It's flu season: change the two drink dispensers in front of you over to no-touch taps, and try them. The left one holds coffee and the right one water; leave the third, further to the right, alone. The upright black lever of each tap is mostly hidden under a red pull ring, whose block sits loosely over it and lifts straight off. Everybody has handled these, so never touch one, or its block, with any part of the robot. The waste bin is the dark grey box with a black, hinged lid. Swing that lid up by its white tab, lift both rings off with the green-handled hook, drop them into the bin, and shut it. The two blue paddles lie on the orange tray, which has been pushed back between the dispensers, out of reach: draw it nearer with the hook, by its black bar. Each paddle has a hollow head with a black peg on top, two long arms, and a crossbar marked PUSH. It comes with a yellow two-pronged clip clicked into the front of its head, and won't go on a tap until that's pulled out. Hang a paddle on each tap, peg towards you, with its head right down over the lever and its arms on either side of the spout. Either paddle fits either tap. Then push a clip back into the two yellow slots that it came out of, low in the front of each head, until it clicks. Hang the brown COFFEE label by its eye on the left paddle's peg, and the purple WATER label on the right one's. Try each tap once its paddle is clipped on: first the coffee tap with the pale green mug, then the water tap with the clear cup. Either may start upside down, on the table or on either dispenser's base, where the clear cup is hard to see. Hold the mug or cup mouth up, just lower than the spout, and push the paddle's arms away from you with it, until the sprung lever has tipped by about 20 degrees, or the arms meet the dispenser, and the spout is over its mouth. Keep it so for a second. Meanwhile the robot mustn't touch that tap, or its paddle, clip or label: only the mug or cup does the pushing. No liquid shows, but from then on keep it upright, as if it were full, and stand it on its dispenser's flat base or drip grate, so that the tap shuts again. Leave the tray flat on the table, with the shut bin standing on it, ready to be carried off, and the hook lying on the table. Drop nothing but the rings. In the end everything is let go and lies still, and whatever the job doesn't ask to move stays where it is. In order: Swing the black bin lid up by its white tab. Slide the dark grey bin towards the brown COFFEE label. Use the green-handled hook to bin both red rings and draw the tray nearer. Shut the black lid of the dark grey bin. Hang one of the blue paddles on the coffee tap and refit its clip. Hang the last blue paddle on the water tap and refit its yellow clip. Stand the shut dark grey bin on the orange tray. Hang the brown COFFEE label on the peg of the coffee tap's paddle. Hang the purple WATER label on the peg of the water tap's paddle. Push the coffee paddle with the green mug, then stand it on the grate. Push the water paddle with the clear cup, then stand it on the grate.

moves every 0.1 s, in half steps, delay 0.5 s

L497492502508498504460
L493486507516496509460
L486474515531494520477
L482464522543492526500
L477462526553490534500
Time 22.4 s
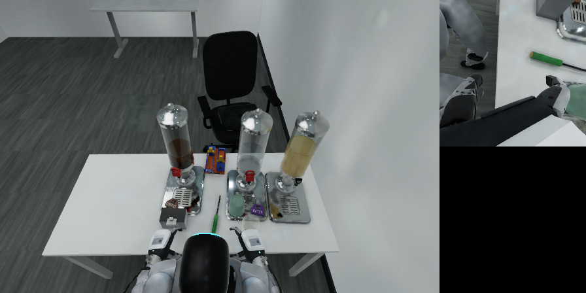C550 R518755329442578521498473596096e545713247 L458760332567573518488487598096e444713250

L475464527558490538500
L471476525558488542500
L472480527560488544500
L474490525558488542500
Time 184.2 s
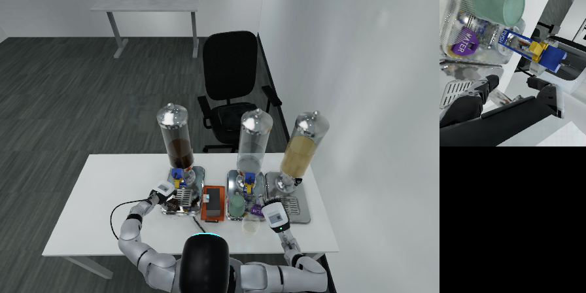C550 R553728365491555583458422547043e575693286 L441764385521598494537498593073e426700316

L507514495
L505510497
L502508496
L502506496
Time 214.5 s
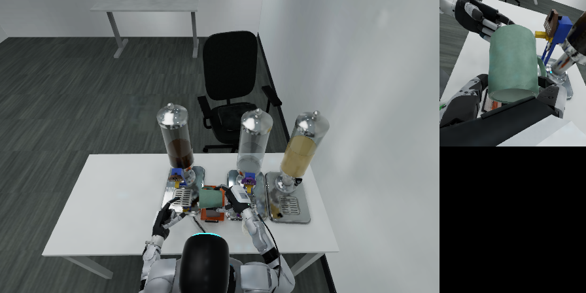C550 R499726367415551514499472596074e559722289 L458728359574453548463531588090e444725264

R472498478500496517490 L531498488496504476500
R472500478500494517490 L531500488497504478500
R474500479500494517490 L528500488497504478500
R472498478500496517490 L531500488497504478500
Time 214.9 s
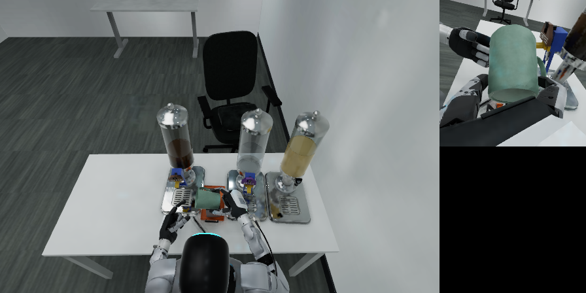C550 R496727365408535516508475597074e555726285 L464732357567444548471539587090e449726263

R474498479500496514490 L530496487498504480500
R478496482501496512490 L524494489499504481500
R481494484500494507490 L518492490500504486500
R485492486499494506490 L516490491501504487500
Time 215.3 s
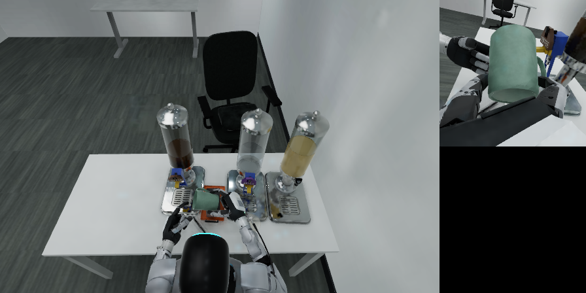C550 R493728364405528517510476597074e553727284 L467734357564440549474543586090e451726263

R485492486499494506490 L516488491501502487500
R485492486500494507490 L516488491501502487500
R485490486500496507490 L514488493501504487500
R488492489501496504490 L511490495502504492500
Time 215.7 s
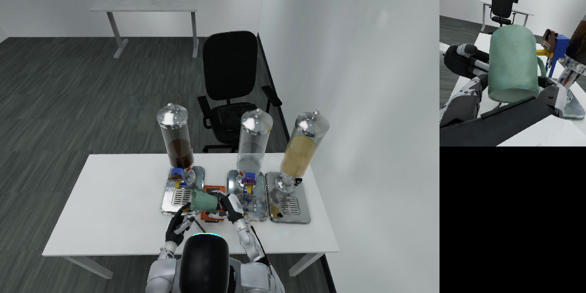C550 R492729363404523517511477597074e551728283 L469735356561438549476545586090e453727263

R493494493 L507492495
R496496498 L505494497
L502496499
hold
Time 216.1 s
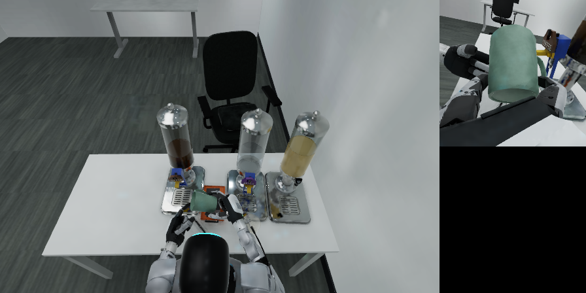C550 R491729363404523516511477597074e551728283 L469735356560438550476546586090e453727263

hold
hold
L510490508
L519480514
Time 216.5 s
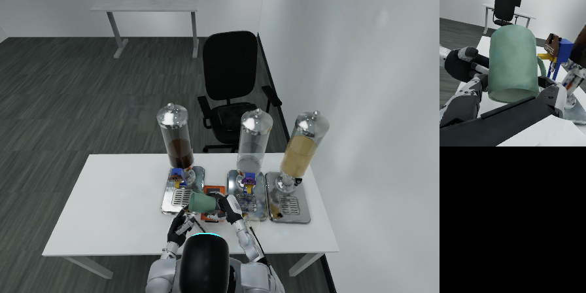C550 R490728361403521515510477597074e551728282 L471734355559435548480546586090e453726262

L526472521
L531472520
L532472522
L531472520498498501500
L526478516
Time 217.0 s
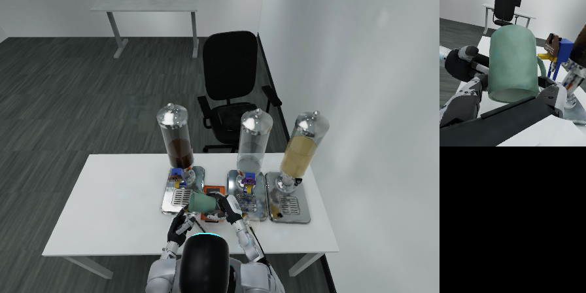C550 R490728361403521515510477597074e551728282 L471733356558435548479546587090e453727263

L520484511
L512494506
L508496504
L504500502
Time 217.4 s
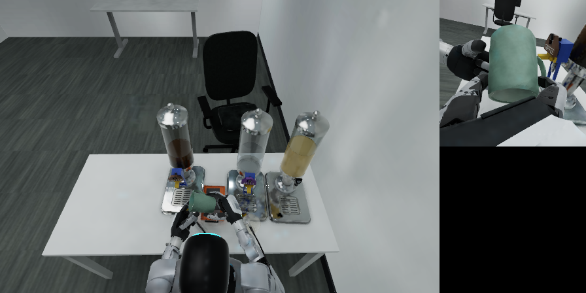C550 R490728361403522515510477597074e551728282 L475727359558435548479546587091e453728264

hold
hold
L503500501500500500460
L503500501500500500460
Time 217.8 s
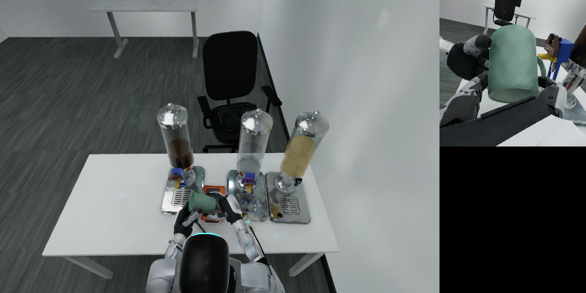C550 R490728361403522515510477597074e551728282 L478725361558435549479546586091e454728266

L501500502500500500460
L501500502500500500460
L501500502500500500460
hold
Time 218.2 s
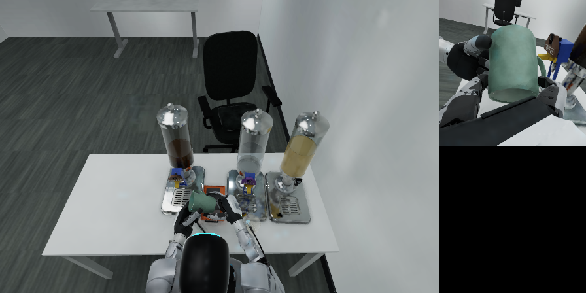C550 R490728361403522515510477597074e551728282 L478725361558435549479546586091e454728266

hold
hold
hold
R499502498500500500528
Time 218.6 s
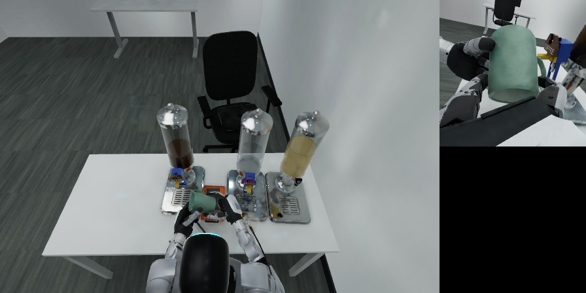C550 R490728361403522515510477597074e551728282 L478725361558435549479546586080e455728266

R499502498500500500528
R499502498500500500522
R502502499500500500506
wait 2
R501504502
R501504502
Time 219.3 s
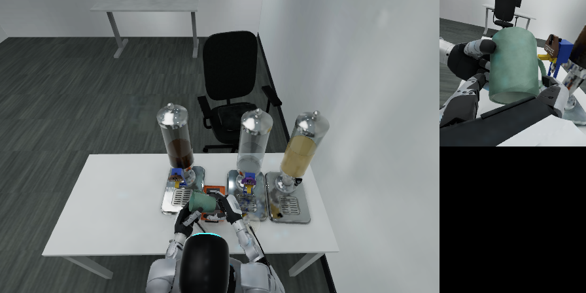C550 R490728361403521515510476597087e551728282 L479725361559436549478546586080e455728266

R503506501
R518502497
R532496497
R544490497
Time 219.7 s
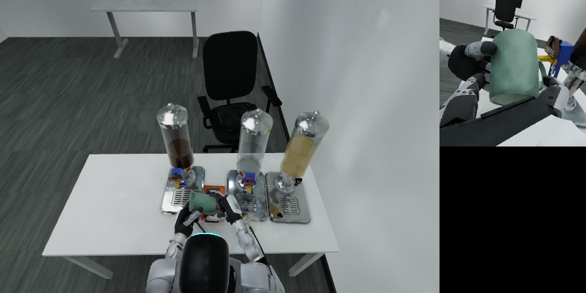C550 R490727361403521514509476597089e551728282 L479725361559436549478546586080e455728266

R542484498
R537484497
R530484498
R525486497
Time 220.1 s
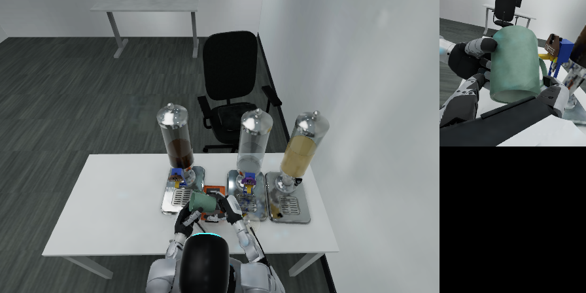C550 R491729361403522515509477597089e552728282 L479725361559436549479546586080e455728266

R523488499
R522490500
R522492500
R522492500
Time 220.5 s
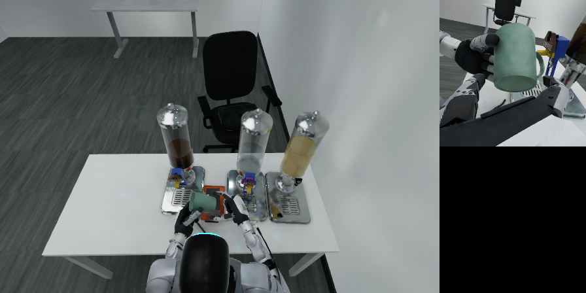C550 R497728360403522515510477597089e555726280 L479725361559435549479546586080e455728266

R520496501
R514496503
R509496503
R507498503
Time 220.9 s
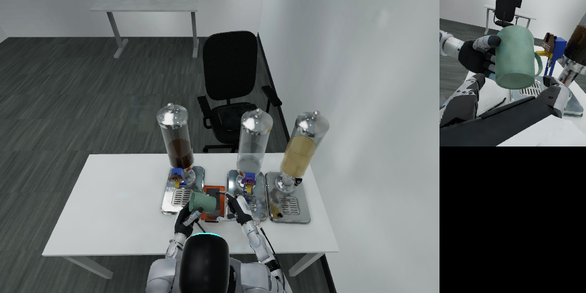C550 R501726359403521514509477597089e557724279 L479725361559435549479546586080e455728266

R507498503
R507498503
R506498501
hold
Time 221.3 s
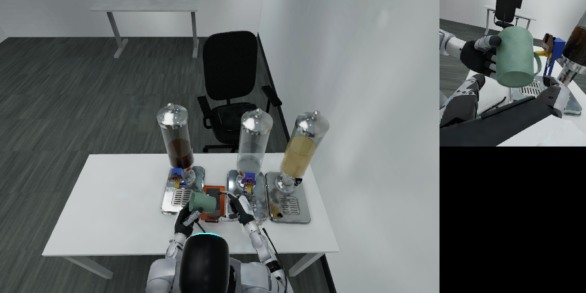C550 R502726359403521514509477597089e558724278 L479725361559435549479546586080e455728266

hold
hold
hold
R526506489499508498500 L486518500496496515490
R553510478498514497500 L471534503489490530490
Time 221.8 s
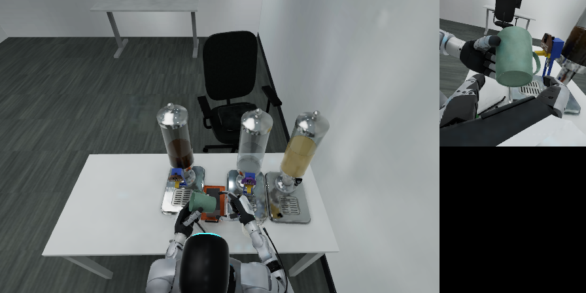C550 R503726359403521515510476597089e558724278 L479725361559435549479546586080e455728266

R546504483501512497500 L475530505492492527490
R547500484501512497500 L468528510492488530490
R555510481499514498500 L462532512493486536490
R546510485498512497500 L470526509494490531490
R550510488501512497500 L465524512496488532490
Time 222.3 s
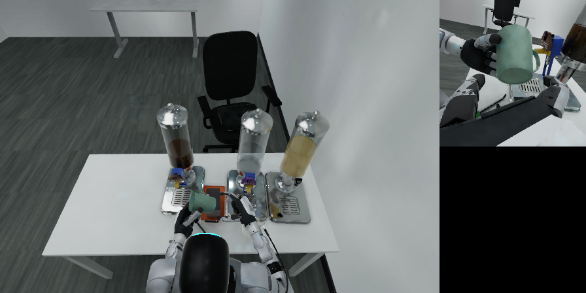C550 R506727358404522517512478597089e558723276 L478727361560438551477547585080e454728266

R560520485497514495500 L460526516495484535490
R549518486496512498500 L466520514496486529490
R554518487496512498500 L460520516496486532490
R562520484495514496500 L452524521496484539490
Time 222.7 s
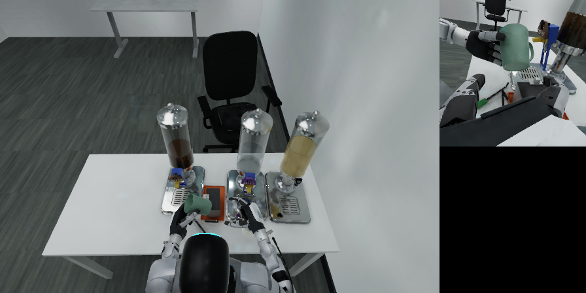C550 R515730354406524523519480596089e560719269 L473732362566452557464546581080e452728265

R553518485495512496500 L459518518497486531490
R556516486495512496500 L454520522497484534490
R565516482494514499500 L448528526495480538490
R555516484494512499500 L454526522496484532490
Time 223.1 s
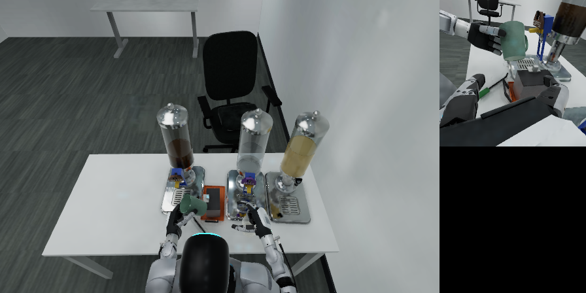C550 R523733352408527529524481595089e561716265 L468736364569465563452542577080e450727266

R558514482494514499500 L454526525494482533490
R566518479492516498500 L453528530493482539490
R556516483494514499500 L459522526496484532490
R555526489493518500500 L459528526492482535490
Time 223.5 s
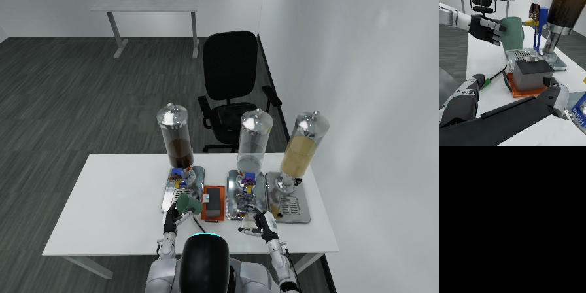C550 R531736349411529534530484594089e561714262 L463739366570478568441534573080e449728268

R559540486488522501500 L458530534492480537490
R555558491486524500500 L459532543489478544490
R540562499488520501500 L465532537490480541490
R526560502490516500500 L469528529491482536490
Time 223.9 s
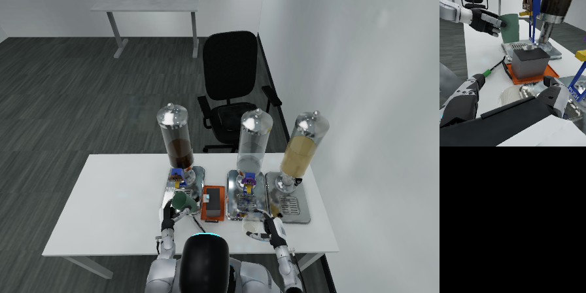C550 R540739345413531539537487592089e561712259 L457743371567493574430525567080e448729272

R512546496490508500500 L474516518495488525490
R507540495492506498500 L480510516496490522490
R504536499492506498500 L483506517496490519490
R504538499492506498500 L485506520498490521490
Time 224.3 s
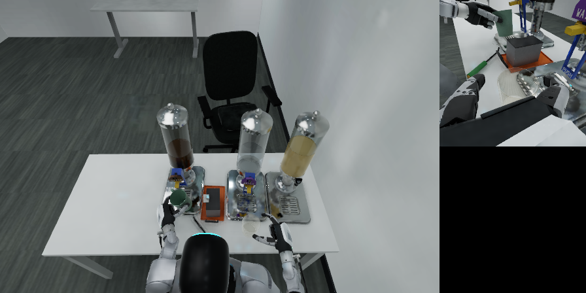C550 R548744344418533546546492588089e560712258 L453747377561508579421514559080e448731278

R504534499492504498500 L484504516498490518490
R506532498493504497500 L483502514500492517490
R506530498493504497500 L485500513500492517490
R503530498494504499500 L484498516500492517490
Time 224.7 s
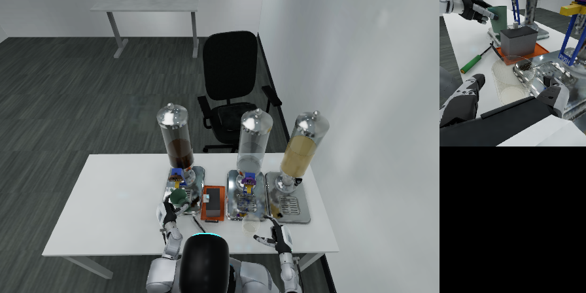C550 R550750345420534549551495586089e559715260 L452751379556518581417508555080e449732283

R502528499494504499500 L486498515500492517490
R502524496494504499500 L484496511500494514490
R501516494 L486494507502494511490
R504514495 L486490507504496509490
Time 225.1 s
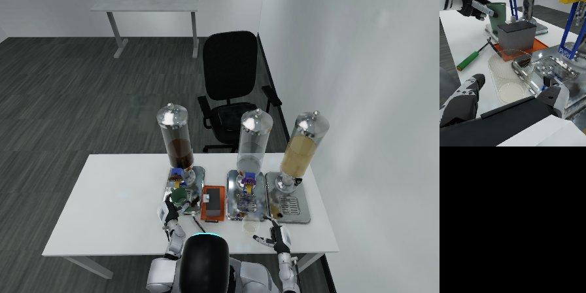C550 R550754345421535550553496585089e557717261 L452753382552524582415504553080e451732287

R502512496 L486488507504496509490
R501510494 L486488507503496508490
R501510494 L486488505503496508490
R502508496 L488490504502496506490
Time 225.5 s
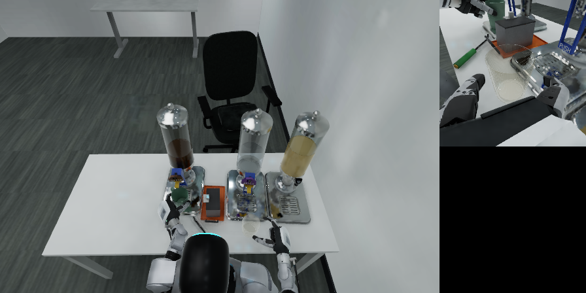C550 R550757346422536551554497584089e557718262 L452754383549528582414501551080e452732289

R502506496 L491492504
R501504497 L494494502
L498496501
hold
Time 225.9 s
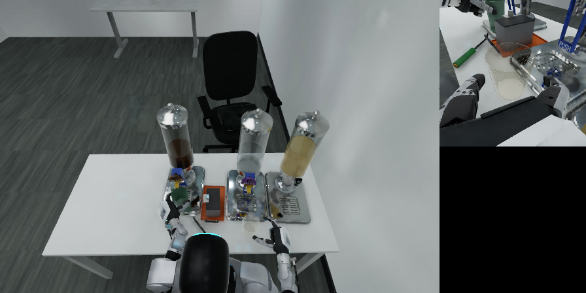C550 R551758346422536551554497584089e557718262 L452754383548528583414500550080e452732289

hold
hold
hold
hold
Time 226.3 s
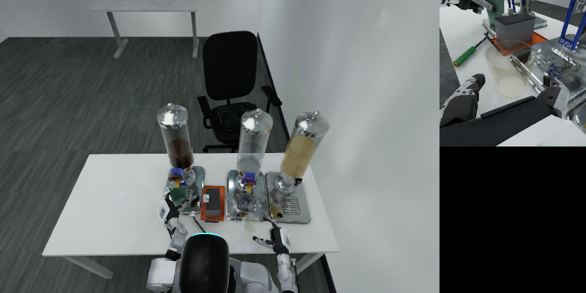C550 R551759345423537551555498584089e557718262 L450753384547529584413497549080e452732289

hold
L500500522
L500498539
L499504537
L499512527
L501512526
L502508520
L503506518
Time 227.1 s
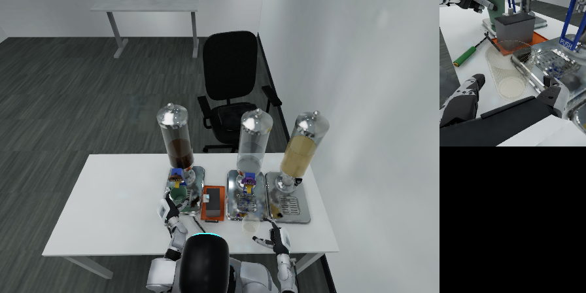C550 R551758345423537551555498584089e557718262 L451753385546528584413497549080e452732290

L504502517
L505500518
L506500515
L504498517
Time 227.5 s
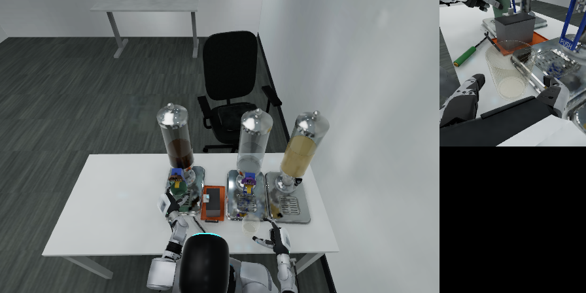C550 R551758345423537551555498584089e557718262 L450752392546529584413496549080e453731297

L505498518
L506496520
L505496514
L504496509
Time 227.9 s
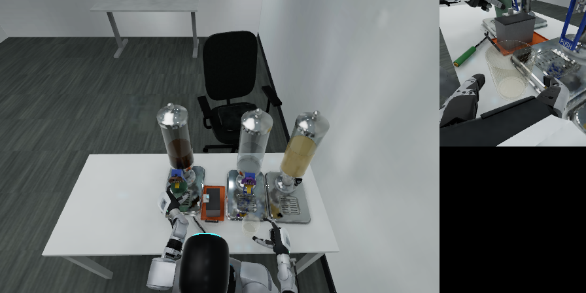C550 R551758345423537551555498584089e557718262 L450752394545529584413497548080e453731299

L505494507
L505494507
L506494505
L505494507
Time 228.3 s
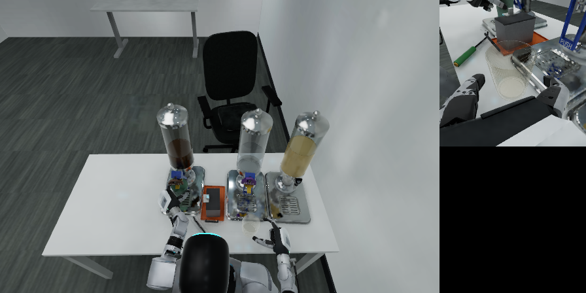C550 R551758345423537551555498584089e557718262 L450753396545530584413497548080e454730302

L503494505
L505494504
L504496502
L502496503
L502496503
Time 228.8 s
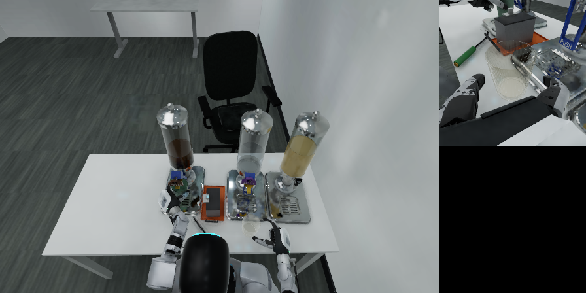C550 R551758345423537551555498584089e557718262 L450753396546530584413497548080e454730302

hold
hold
hold
hold
L499498503
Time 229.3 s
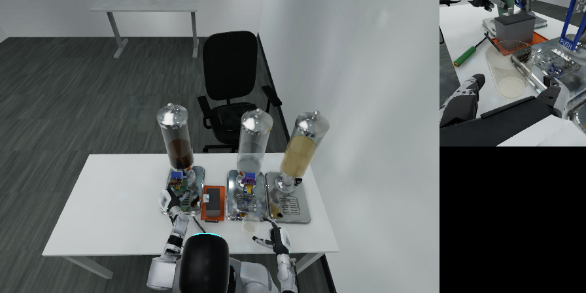C550 R551758345423537551555498584089e557718262 L450753397546530584413498549080e454730302

L499496506
L501496504
L499496503
L499496503
L499496503
L499494503
L499494503
L499494503
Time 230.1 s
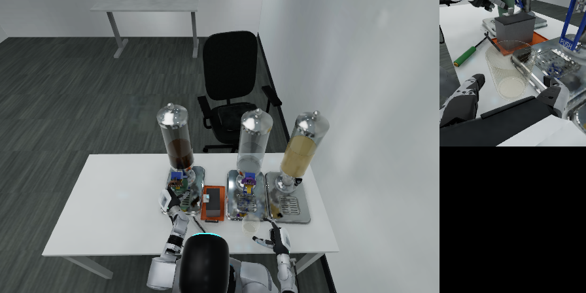C550 R551758345423537551555498584089e557718262 L450753397546530584413498549080e454730303

L499496503
L499496503
L499496503
L501496502
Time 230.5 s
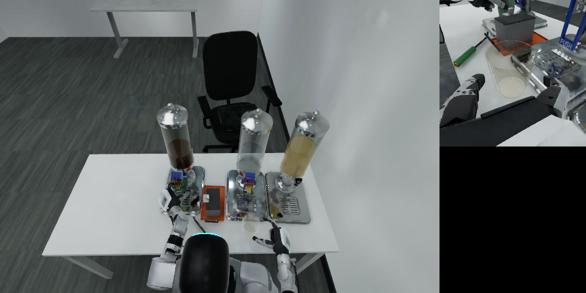C550 R551758345423537551555498584090e557718262 L450753397546530583413498549080e454730303

L501496502
L501496502
L501496502
L501496502
L500496500
L500496500
L501496502
L499496503
L499498488
L499500474
L499500464
L496510459
L496518466
L494522467495498503490
L493522468495498503490
L493522466
L494522470494498502490
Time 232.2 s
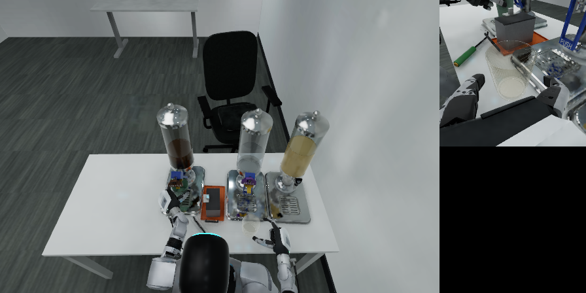C550 R551758345423537551555498584090e557718262 L451751395547526584413497550080e453731300

L495528475494498502490
L494534480492498503490
L493538483492498503490
L493536483492498503490
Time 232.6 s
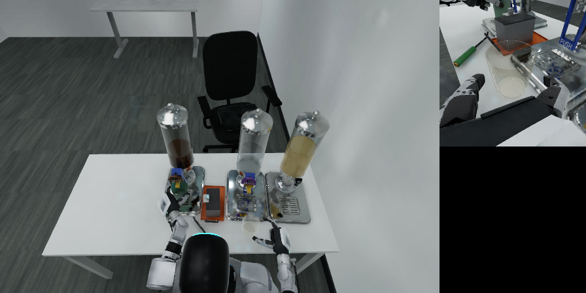C550 R551758345423537551555498584090e557718262 L451751391547526584413496550081e453732296

L493536483491498501490
L492534481489498502490
L492534481488498501490
L492534481488498501490
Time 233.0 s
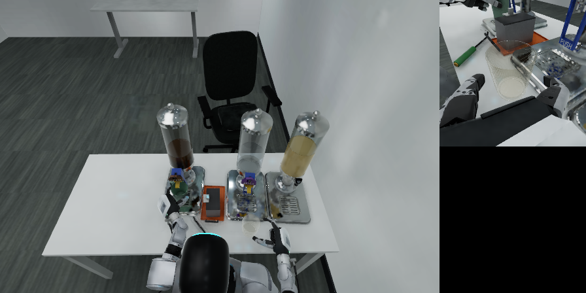C550 R551758345423537551555498584090e557718262 L451751390547525585413496550081e452732294

L492534481488498501490
L494528485491498501490
L498520489493498500490
L498512494
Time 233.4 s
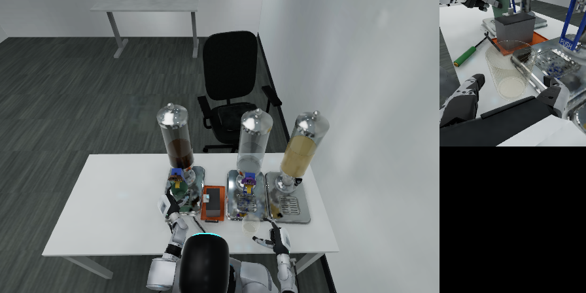C550 R551758345423537551555498584090e557718262 L451751390547524585414495550081e452732294

L499508496
L501504497
hold
hold
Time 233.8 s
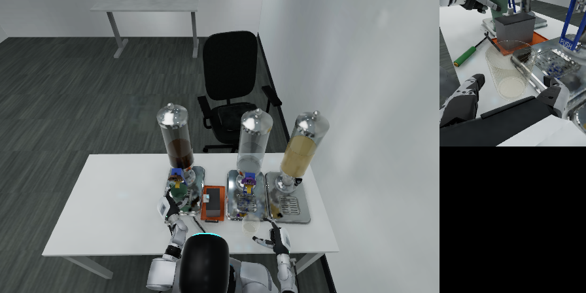C550 R551758345423537551555498584090e557718262 L450754388547527584413496549081e452732293

hold
R488506508
R475512517
R466516521
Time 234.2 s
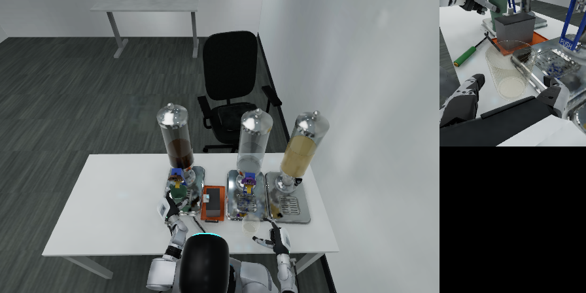C550 R551758345423537551555498584090e556719262 L450755388546528584413497549080e452732293

R465514519
R471510515
R475508513
R479506512
R479506512
R479506512
